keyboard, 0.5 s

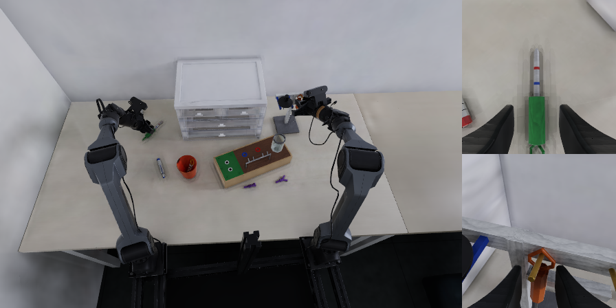R 291 809 712, -35 46 81, 92 0 40, 26. L -352 925 672, 28 87 41, 82 1 -57, 37. Camera 990, 1 87 50, 100 -1 0

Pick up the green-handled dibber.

R> w1 L> d2 f30 w5
